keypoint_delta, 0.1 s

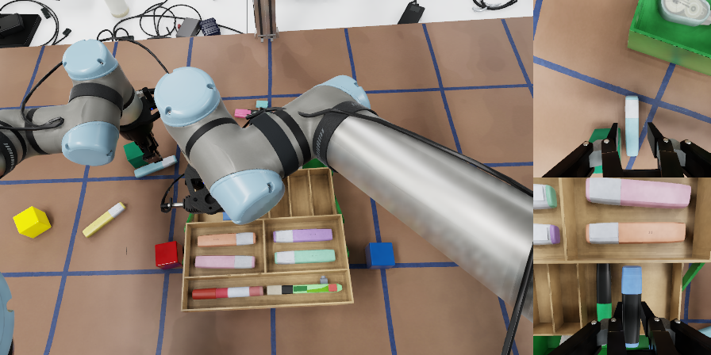R -112 640 258, 0 100 0, -100 0 -5, 24. L -312 725 402, 0 100 0, 38 0 -92, 39. Camera 793, -5 91 41, 100 5 0

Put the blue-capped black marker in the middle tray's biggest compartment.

R501530492477500498525500501 L500540499502499496499500505
